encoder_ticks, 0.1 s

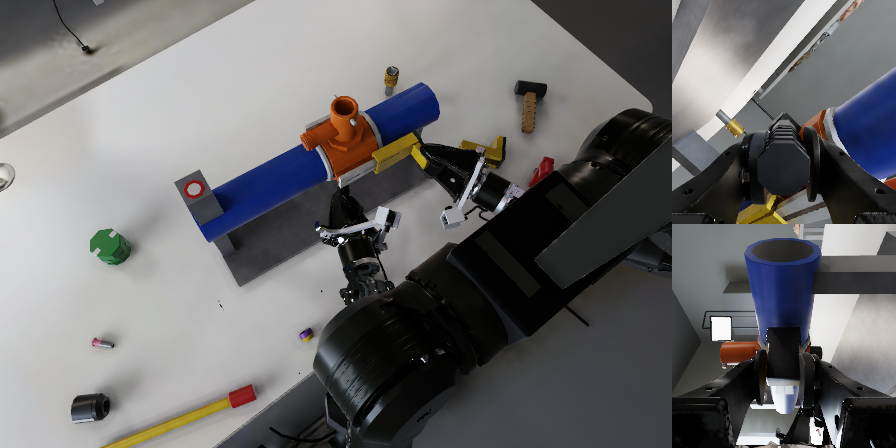R joints -29 30 -19 99 -71 -29 0, 239 -150 149, 90 44 1, 1 1 -100, 30. L joints 13 -8 36 90 48 15 7, 271 -5 91, 91 -37 -17, 37 60 71, 23. Camera -6 206 852, 30 -21 -93, -58 -82 0
1724,2389,1837,3178,1238,1715,2047,30,2192,1959,2452,3071,2599,2215,2127,23

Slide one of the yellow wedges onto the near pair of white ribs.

1719,2381,1839,3188,1233,1723,2040,16,2190,1960,2452,3066,2596,2225,2116,10
